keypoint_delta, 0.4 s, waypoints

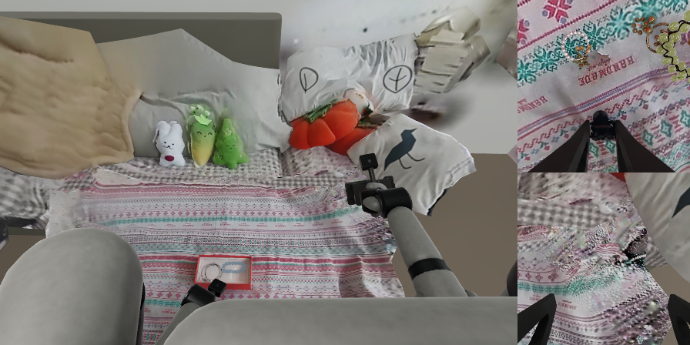R 335 621 528, 13 66 74, 98 -22 2, 89. L -163 875 200, 0 100 0, 91 0 -41, 21. Base. Camera 901, 0 72 69, 100 0 0

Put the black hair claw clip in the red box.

R500500500 L498490502480499513518499496 B500500500
